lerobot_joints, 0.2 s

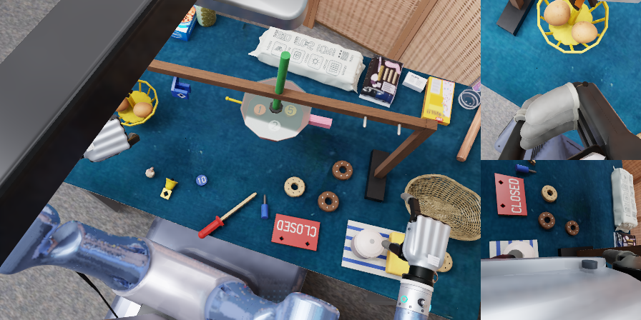R joints 0 -56 2 -106 -93 90 3, 305 -392 225, 40 50 -77, 88 2 47, 99, tips -22 47 137, -29 165 135, -29 83 76, -47 87 73, -63 88 64. L joints -18 -46 15 -119 113 77 56, 265 290 200, 28 8 -96, 59 -80 11, 44, tips 33 77 135, 38 140 133, 36 85 76, 53 87 71, 70 91 66. Camera 21 -129 1083, 32 13 -94, 36 -93 0
{"right_j1.pos": -0.4, "right_j2.pos": -55.6, "right_j3.pos": 2.3, "right_j4.pos": -105.5, "right_j5.pos": -92.8, "right_j6.pos": 89.7, "right_j7.pos": 2.8, "right_grip.pos": 100, "right_thumb_x.pos": -22.1, "right_thumb_y.pos": 47.3, "right_thumb_z.pos": 136.9, "right_index_x.pos": -28.6, "right_index_y.pos": 165.2, "right_index_z.pos": 134.7, "right_middle_x.pos": -29.3, "right_middle_y.pos": 83.3, "right_middle_z.pos": 76.2, "right_ring_x.pos": -47.1, "right_ring_y.pos": 86.6, "right_ring_z.pos": 73.0, "right_little_x.pos": -63.5, "right_little_y.pos": 88.0, "right_little_z.pos": 64.1, "left_j1.pos": -18.2, "left_j2.pos": -45.5, "left_j3.pos": 15.4, "left_j4.pos": -118.5, "left_j5.pos": 113.1, "left_j6.pos": 77.3, "left_j7.pos": 56.0, "left_grip.pos": 45, "left_thumb_x.pos": 32.8, "left_thumb_y.pos": 77.1, "left_thumb_z.pos": 135.4, "left_index_x.pos": 38.1, "left_index_y.pos": 140.1, "left_index_z.pos": 133.3, "left_middle_x.pos": 35.9, "left_middle_y.pos": 84.7, "left_middle_z.pos": 76.5, "left_ring_x.pos": 52.9, "left_ring_y.pos": 86.7, "left_ring_z.pos": 71.2, "left_little_x.pos": 70.5, "left_little_y.pos": 91.1, "left_little_z.pos": 65.5}

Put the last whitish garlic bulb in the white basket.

{"right_j1.pos": -0.4, "right_j2.pos": -55.6, "right_j3.pos": 2.3, "right_j4.pos": -105.5, "right_j5.pos": -92.8, "right_j6.pos": 89.7, "right_j7.pos": 2.8, "right_grip.pos": 100, "right_thumb_x.pos": -22.1, "right_thumb_y.pos": 47.2, "right_thumb_z.pos": 136.9, "right_index_x.pos": -28.6, "right_index_y.pos": 165.2, "right_index_z.pos": 134.7, "right_middle_x.pos": -29.3, "right_middle_y.pos": 83.3, "right_middle_z.pos": 76.2, "right_ring_x.pos": -47.1, "right_ring_y.pos": 86.6, "right_ring_z.pos": 73.0, "right_little_x.pos": -63.5, "right_little_y.pos": 88.0, "right_little_z.pos": 64.1, "left_j1.pos": -18.9, "left_j2.pos": -50.4, "left_j3.pos": 16.0, "left_j4.pos": -116.3, "left_j5.pos": 110.7, "left_j6.pos": 74.1, "left_j7.pos": 53.7, "left_grip.pos": 53, "left_thumb_x.pos": 32.7, "left_thumb_y.pos": 77.5, "left_thumb_z.pos": 135.3, "left_index_x.pos": 38.1, "left_index_y.pos": 139.7, "left_index_z.pos": 133.3, "left_middle_x.pos": 35.9, "left_middle_y.pos": 84.7, "left_middle_z.pos": 76.5, "left_ring_x.pos": 52.9, "left_ring_y.pos": 86.7, "left_ring_z.pos": 71.2, "left_little_x.pos": 70.5, "left_little_y.pos": 91.1, "left_little_z.pos": 65.5}
